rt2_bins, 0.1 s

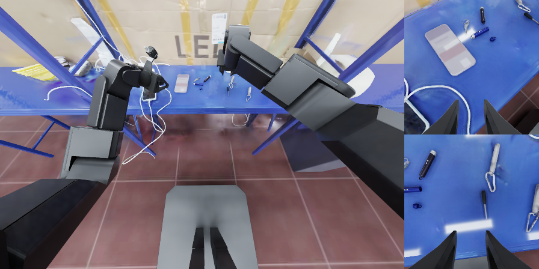R 717 -90 130, 39 -5 -92, -14 -99 -1, 32. L 659 194 118, 58 -46 -67, -62 -78 0, 28. Base. Camera 218 29 446, 49 0 -87, -1 -100 0

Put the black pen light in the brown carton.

0 128 128 128 128 128 128 173 128 128 128 128 128 128 183 132 130 128
